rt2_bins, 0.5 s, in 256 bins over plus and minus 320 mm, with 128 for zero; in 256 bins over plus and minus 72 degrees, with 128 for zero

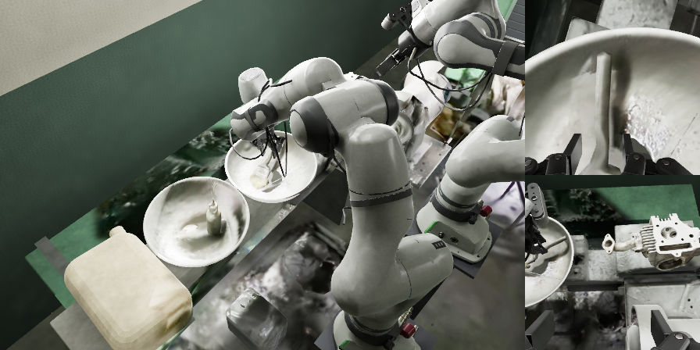R 346 -290 398, 48 0 -88, -1 -100 0, 88. L 581 -62 66, -10 -16 -98, -94 -30 14, 42. Camera -53 671 1070, 44 -48 -76, -74 -67 0

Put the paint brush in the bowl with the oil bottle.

0 128 128 128 128 128 128 1 127 126 119 128 128 128 248
